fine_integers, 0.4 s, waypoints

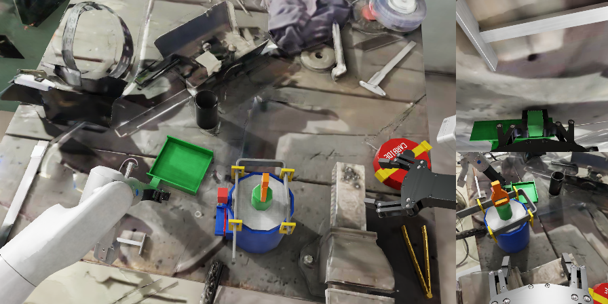R 466 -114 272, 25 78 -57, 95 -31 0, 71. L 492 313 15, 43 -9 -90, 22 98 1, 18. Camera 169 87 879, 46 7 -89, 16 -99 0
46601,-11445,27242,-19288,-14047,-10061,7060,49235,31334,1479,2932,26770,-593,1793

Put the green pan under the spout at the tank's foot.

46610,-11453,27240,-19283,-14057,-10062,7060,45763,29453,3250,1686,26817,-382,0
